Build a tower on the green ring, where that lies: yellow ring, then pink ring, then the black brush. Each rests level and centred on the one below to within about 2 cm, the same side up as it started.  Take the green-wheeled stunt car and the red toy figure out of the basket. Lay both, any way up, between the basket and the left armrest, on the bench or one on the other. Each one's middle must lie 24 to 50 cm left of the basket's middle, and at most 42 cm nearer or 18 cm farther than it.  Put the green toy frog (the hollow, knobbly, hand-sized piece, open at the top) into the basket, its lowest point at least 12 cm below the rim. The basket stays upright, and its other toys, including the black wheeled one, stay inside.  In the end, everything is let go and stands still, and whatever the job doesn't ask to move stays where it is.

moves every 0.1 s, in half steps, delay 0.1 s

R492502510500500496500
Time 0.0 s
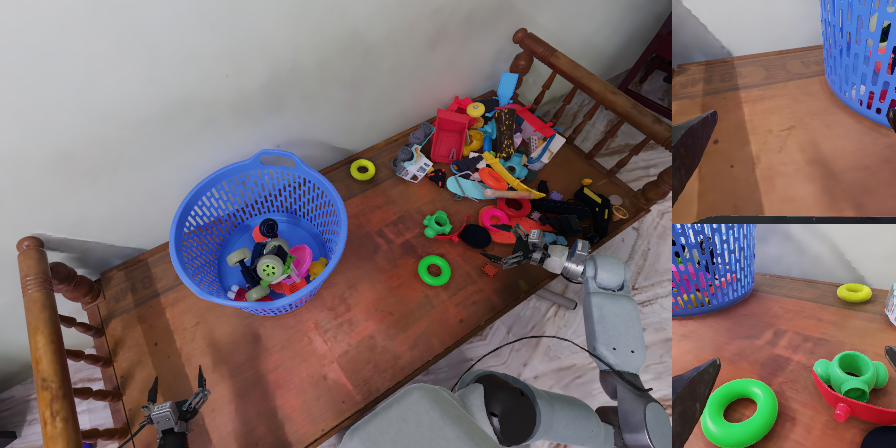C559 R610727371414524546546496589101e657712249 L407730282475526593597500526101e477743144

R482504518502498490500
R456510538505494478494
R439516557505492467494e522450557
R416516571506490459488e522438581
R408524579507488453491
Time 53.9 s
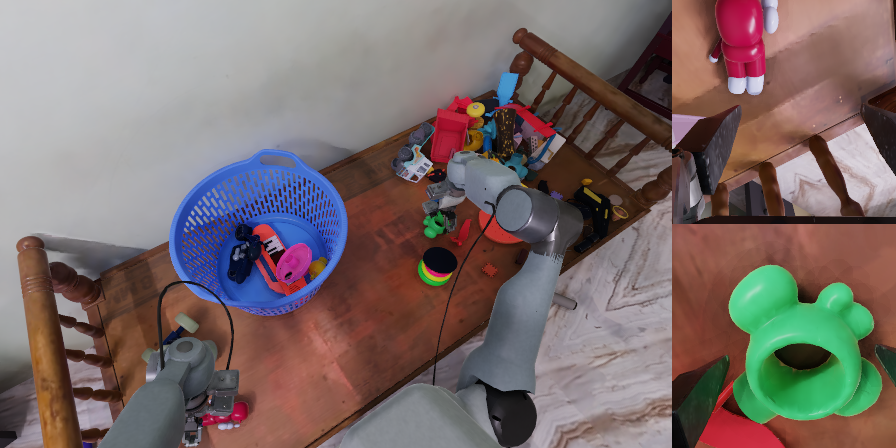C559 R593767404500600499472501596087e600639332 L423735250480594471515474405075e435610199

R499500502500500500460
R502500501500500500460
R503500499500500500460
R503500499500500500460
hold
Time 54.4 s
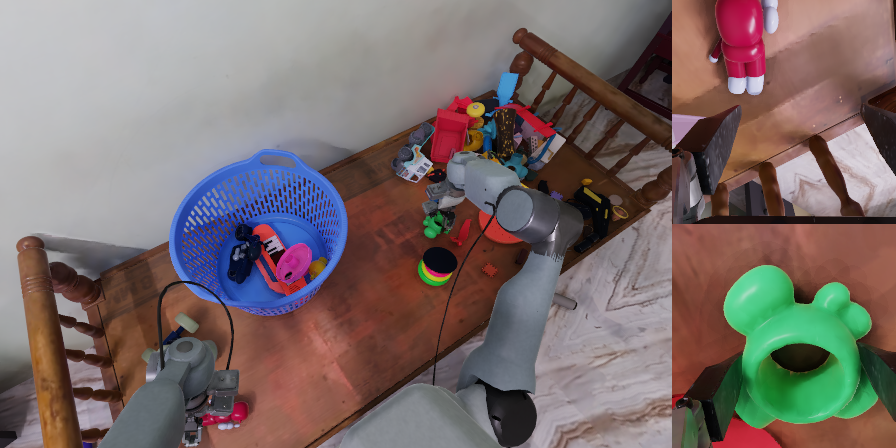C559 R593767405499600499472501596071e600639332 L423735250480594471515474405075e435610199

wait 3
R498488499502498501490
R498474499502496501490
R492442503505490504490
R488418502506486507490
R480392502510482508490
R473378502511478509490
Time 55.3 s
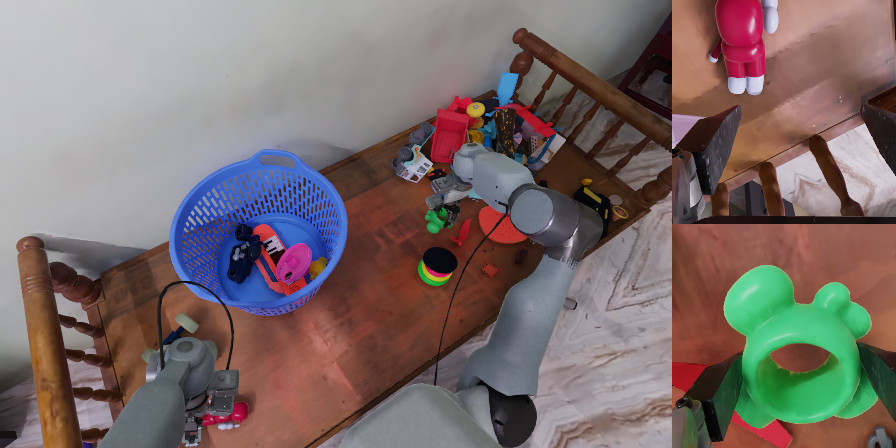C559 R592754404496600502464496593071e604632326 L423735250480594471515474405075e435610199

R456374501512476512490e538456445
R446380499512478512490e537466448
R423390498512480514490
R414396499512482512490
R402406496512484512490
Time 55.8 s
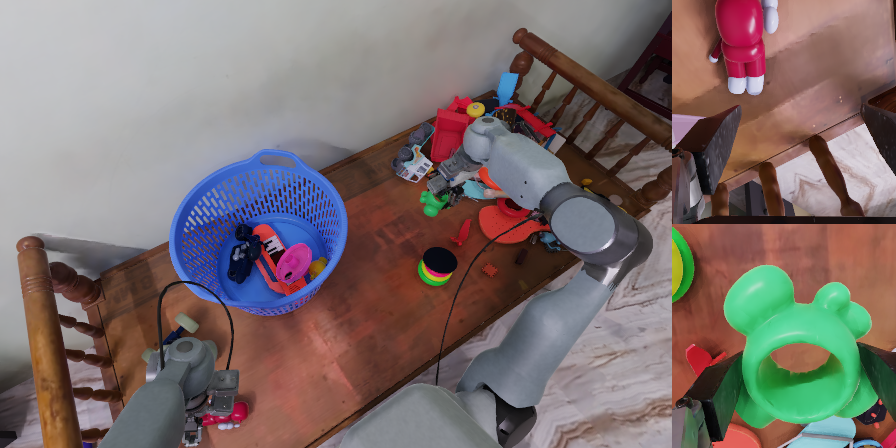C559 R579725404486598511448483583071e610621314 L423735250480594471515474405075e435610199

R396414493512484512490
R390420493512484512490e497482481
R389422495512484512490e495486487
R390424493512484512490
R388424492512486512490
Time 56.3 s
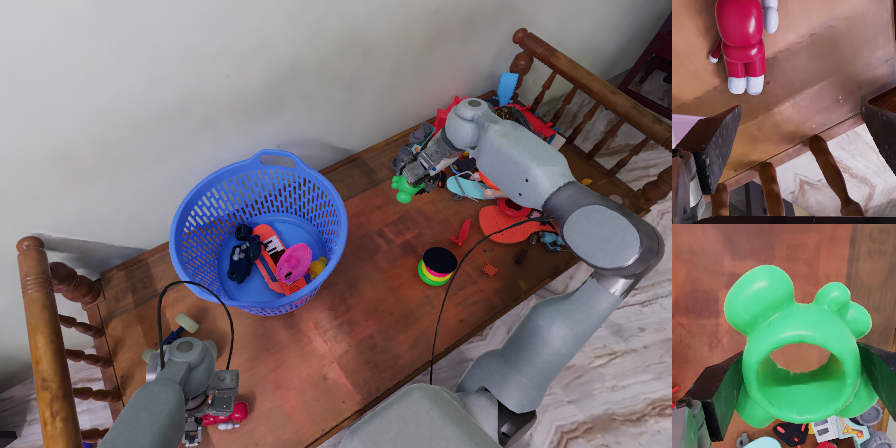C559 R553705403474595518439469573071e608616308 L423735250480594471515474405075e435610199

R385432491512484512490
R383438490512484512490
R378452486510486506490
R376462485508486501490e451492514
R372474483509486499490e442496519
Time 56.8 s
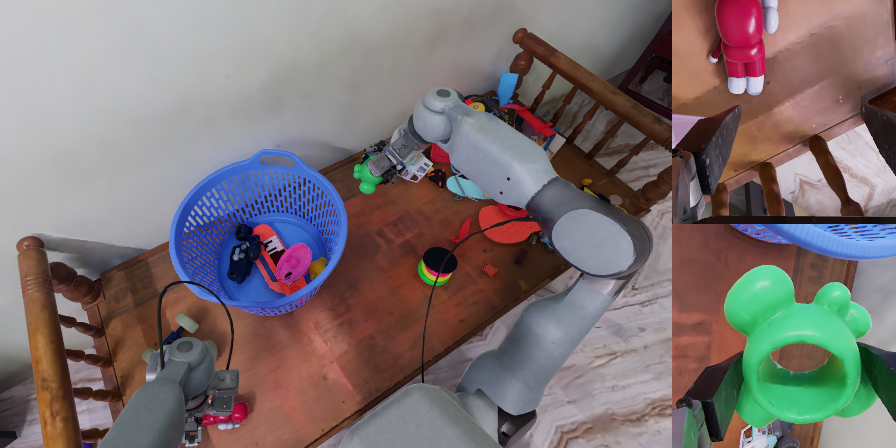C559 R523690400464590524433457561071e599611307 L423735250480594471515474405075e435610199

R371482483510488498490
R370490480508488497490
R370496480508486497490
R372508483508486497490
R371518481510486498490e425518525
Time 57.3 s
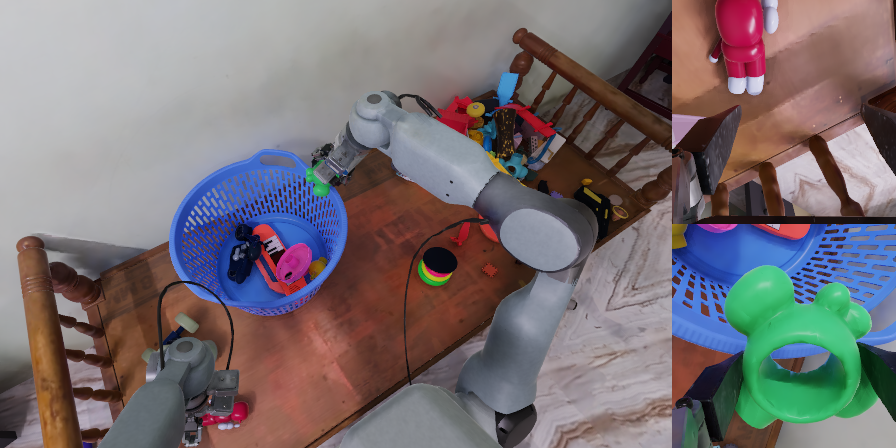C559 R491687395464589527425455549071e580610311 L423735250480594471515474405075e435610199

R388550488505490493490e426532536
R402578489499492491490
R436606502494496489490
R464618509490498487490
R485626515490500487490e455574557
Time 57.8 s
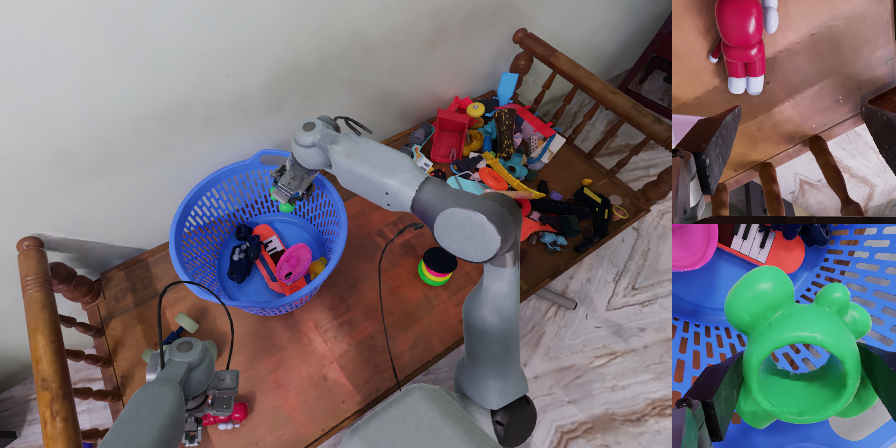C559 R468702393468591526419460542071e561617318 L423735250480594471515474405075e435610199

R494628515491500485490e465580557
R494626510488502488490
R493624512489502489490
R495624511495500491490
R499624508496500494490e483580536
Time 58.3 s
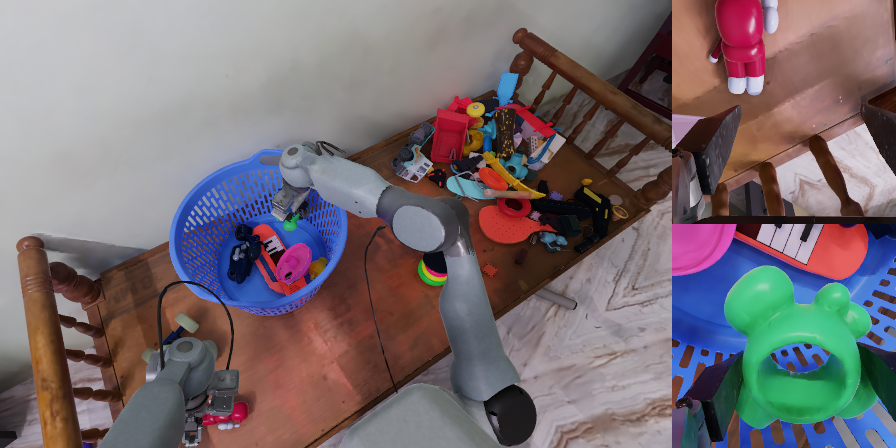C559 R467738397480597517415475545071e549637330 L423735250480594471515474405075e435610199

R501604503e499572534
R495584496
R493556497
R496544498
R497532501e505530513
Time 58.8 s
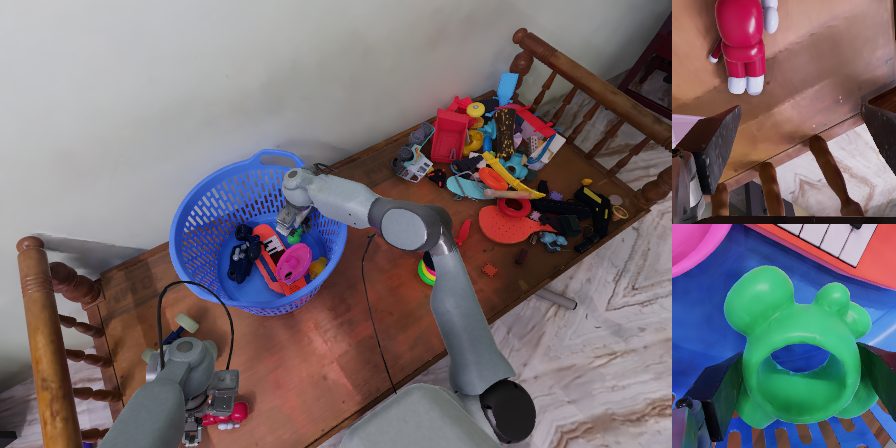C559 R467760397482597515414477546071e547651336 L423735250480594471515474405075e435610199

R499528502e510530513
R494516498
R494504498
hold
hold
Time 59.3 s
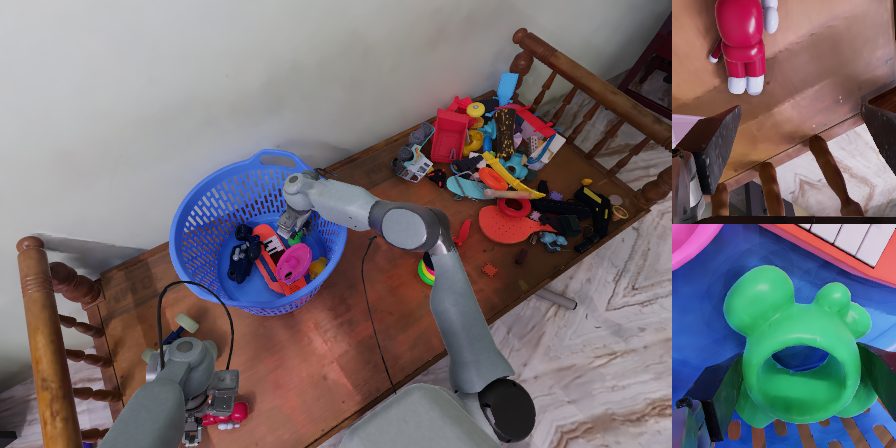C559 R467764397483597516414477546071e547655338 L423735250480594471515474405075e435610199

R498500499500500500522
R498500499500500500522
R498500499500500500519
R498500499500500500506
hold
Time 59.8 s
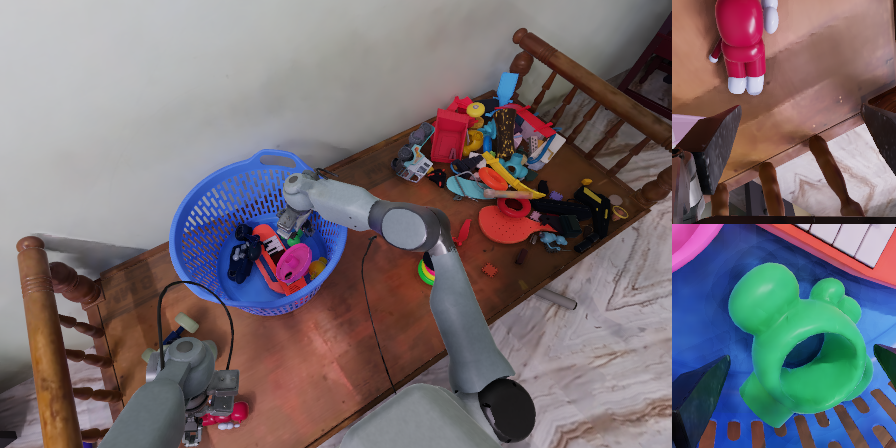C559 R467764397483597516414477546091e547655338 L423735250480594471515474405075e435610199

hold
hold
R498488499
R499476497502500501500
R497442497503500503500
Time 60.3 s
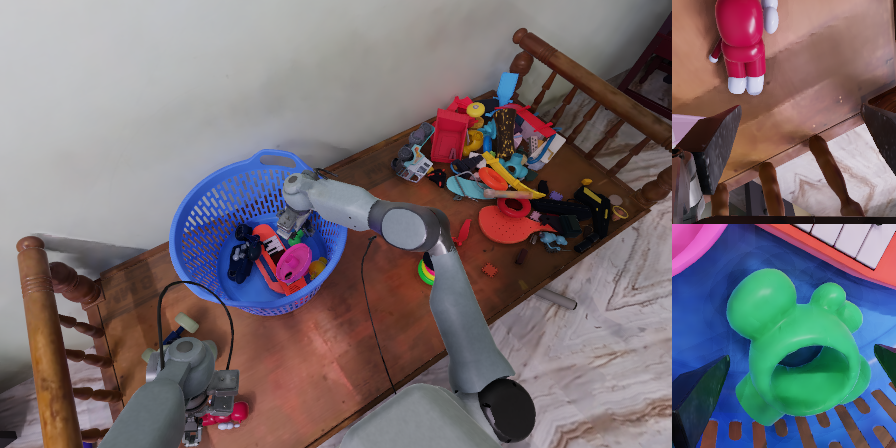C559 R467764397483597516414477546091e548654337 L423735250480594471515474405075e435610199

R497418492503500503500
R496390490504500506500e542450494
R495376485504500506500e547450491
R498370484505500509500
R501370483507498509500
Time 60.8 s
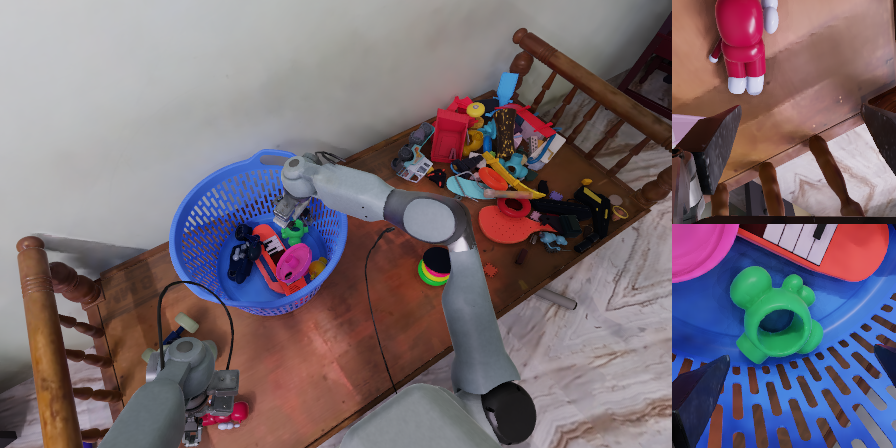C559 R467739395479596519415473546091e556643335 L423735250480594471515474405075e435610199

R512372481507498509500
R513372479506498511500
R514374478505498513500
R514374478507498514500
R513390479506498511500
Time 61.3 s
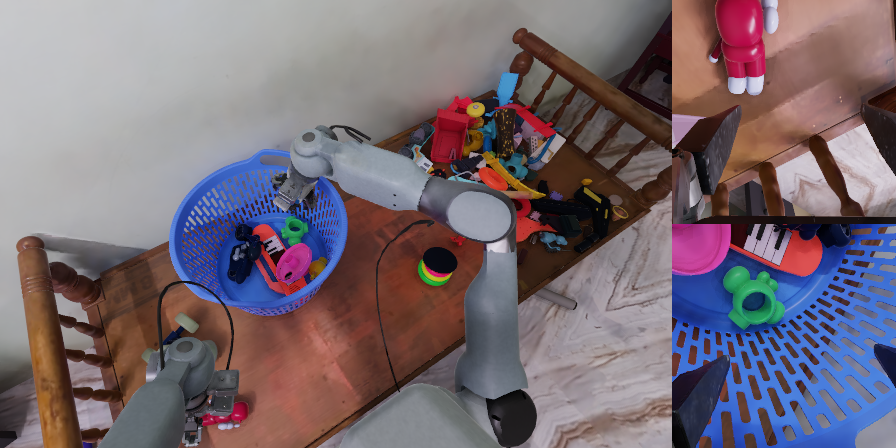C559 R470707391470592525418462543091e570629329 L423735250480594471515474405075e435610199

R512404481505500509500e542478483
R508436486504500506500e528488490
R504460491
R503484493
R502492496
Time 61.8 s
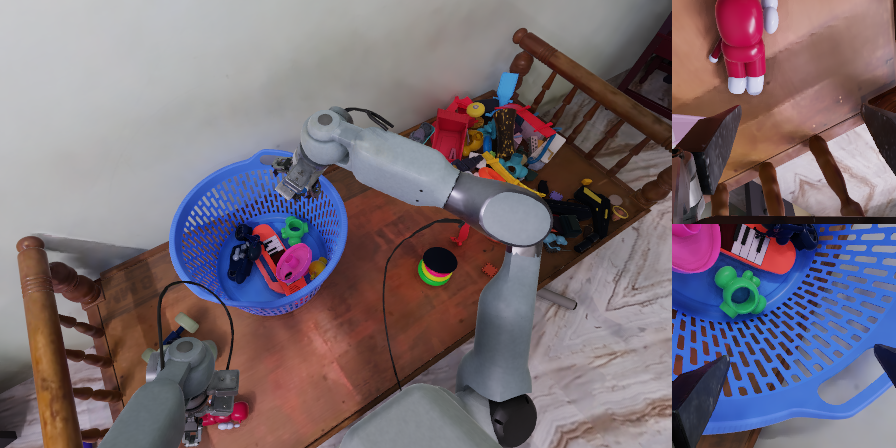C559 R472690388465589528420456541091e578623325 L423735250480594471515474405075e435610199

R499496497
hold
hold
hold
hold
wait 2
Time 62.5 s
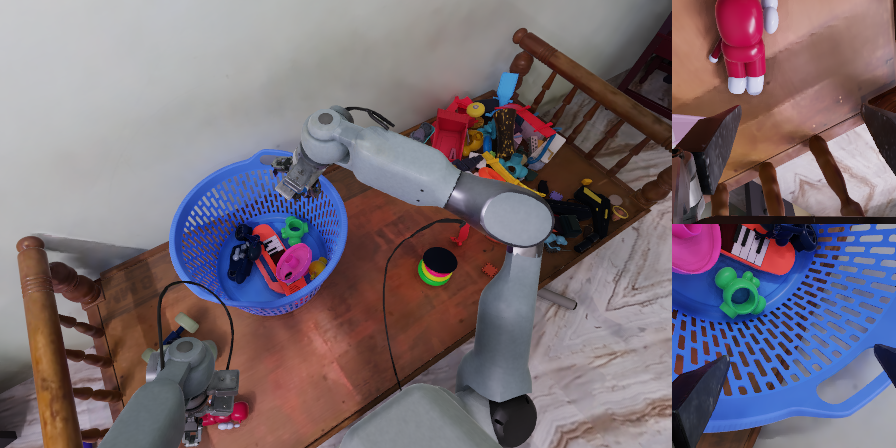C559 R472689388465589528420456541091e578623325 L423735250480594471515474405075e435610199

hold
hold
hold
hold
hold
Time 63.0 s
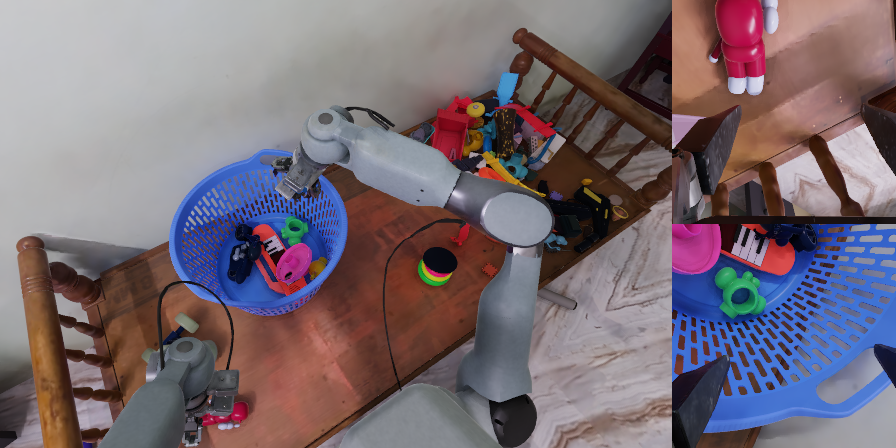C559 R472689388465589528420456541091e578623325 L423735250480594471515474405075e435610199

hold
hold
hold
hold
hold
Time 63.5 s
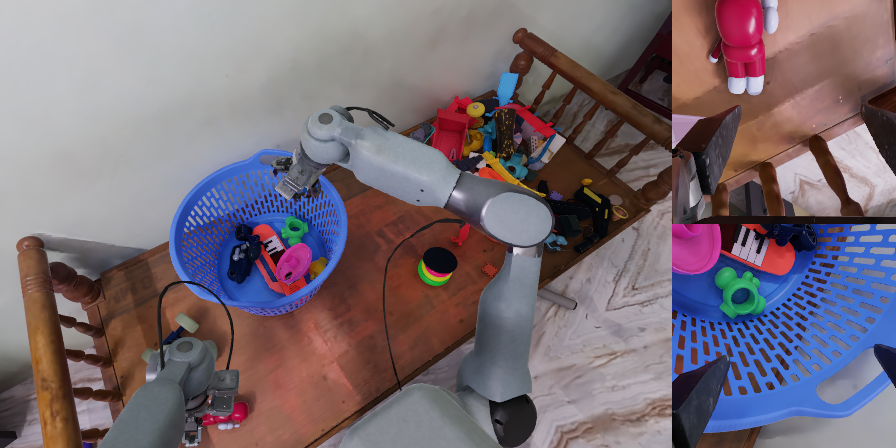C559 R472689388465589528420456541091e578623325 L423735250480594471515474405075e435610199

done
